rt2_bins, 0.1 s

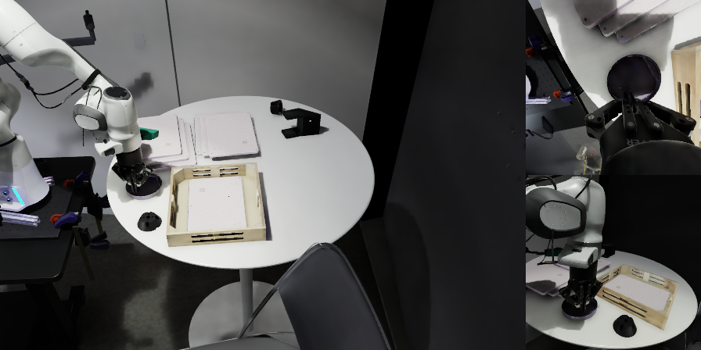R 425 -112 29, -2 -1 -100, 97 -24 -2, 7. Camera 828 -1202 1006, 0 76 -65, 100 0 0

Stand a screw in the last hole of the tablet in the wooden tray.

0 128 128 128 128 128 128 232
